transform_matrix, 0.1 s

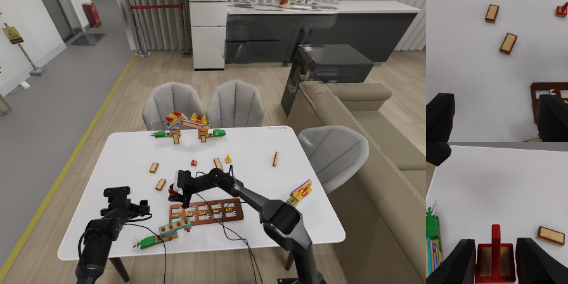R 329 168 195, 5 85 -53, 100 -2 7, 31. L 269 301 233, 68 3 -74, 3 -100 -1, 69. Camera -68 23 907, 69 -3 -72, -5 -100 0
right matrix: -0.043 0.998 0.055 0.329 0.533 -0.023 0.846 0.168 0.845 0.066 -0.530 0.195; gripper: 0.031
left matrix: 0.736 0.025 0.677 0.269 0.008 -1.000 0.028 0.301 0.677 -0.015 -0.736 0.233; gripper: 0.069

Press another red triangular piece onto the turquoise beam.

right matrix: -0.062 0.992 -0.107 0.278 0.508 0.124 0.852 0.178 0.859 -0.002 -0.512 0.193; gripper: 0.000
left gripper: 0.070
